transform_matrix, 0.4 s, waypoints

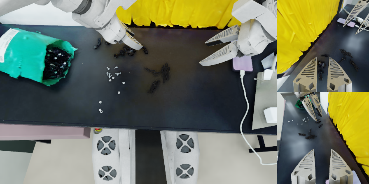R 554 -196 70, 19 46 -87, 92 -38 0, 69. L 616 36 61, 23 -45 -86, -89 -46 0, 48. Camera 236 29 549, 37 0 -93, -3 -100 -1
right matrix: 0.332 0.923 0.192 0.554 0.801 -0.384 0.460 -0.196 0.498 0.001 -0.867 0.070; gripper: 0.069
left matrix: 0.401 -0.886 0.234 0.616 -0.764 -0.464 -0.448 0.036 0.506 0.001 -0.863 0.061; gripper: 0.048

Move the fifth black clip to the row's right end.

left matrix: 0.391 -0.893 0.225 0.607 -0.773 -0.451 -0.447 0.069 0.500 0.001 -0.866 0.054; gripper: 0.038
